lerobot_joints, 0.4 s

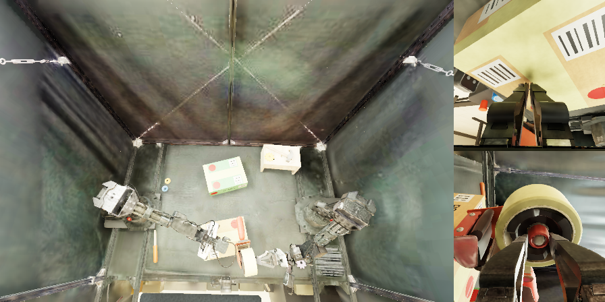R joints 53 3 57 46 -71 -119, -220 -120 201, -19 98 4, -12 -6 99, 23. L joints -20 5 25 -1 27 1, -157 40 105, -18 -49 -86, 94 -35 0, 0. Camera -175 8 1137, 44 0 -90, 2 -100 1
{"right_j1.pos": 53.5, "right_j2.pos": 2.5, "right_j3.pos": 57.0, "right_j4.pos": 45.8, "right_j5.pos": -71.3, "right_j6.pos": -118.6, "right_grip.pos": 42, "left_j1.pos": -20.3, "left_j2.pos": 5.4, "left_j3.pos": 25.2, "left_j4.pos": -0.5, "left_j5.pos": 27.2, "left_j6.pos": 0.6, "left_grip.pos": 0}

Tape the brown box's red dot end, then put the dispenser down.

{"right_j1.pos": 53.5, "right_j2.pos": 5.5, "right_j3.pos": 57.0, "right_j4.pos": 44.7, "right_j5.pos": -74.8, "right_j6.pos": -116.6, "right_grip.pos": 0, "left_j1.pos": -20.2, "left_j2.pos": 5.9, "left_j3.pos": 27.0, "left_j4.pos": -0.3, "left_j5.pos": 26.1, "left_j6.pos": 0.3, "left_grip.pos": 0}
